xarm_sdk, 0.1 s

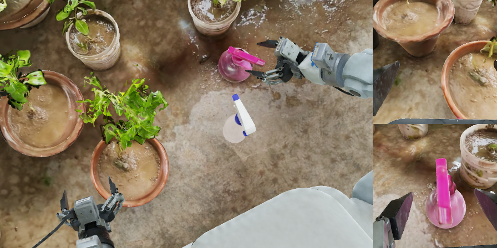R 399 -282 176, 61 51 -62, 64 -77 0, 75. L 299 209 233, 81 -13 -58, -16 -99 0, 101. Camera 124 46 1460, 16 -8 -98, -46 -89 0
right.set_servo_cartesian([398.7, -282.1, 175.7, -179.9, -52.0, 39.7])
right.set_gripper_position(626)
left.set_servo_cartesian([298.5, 209.4, 233.0, -179.9, -54.7, -9.4])
left.set_gripper_position(850)

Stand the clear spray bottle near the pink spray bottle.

right.set_servo_cartesian([362.3, -297.6, 202.6, -179.9, -53.5, 39.7])
right.set_gripper_position(755)
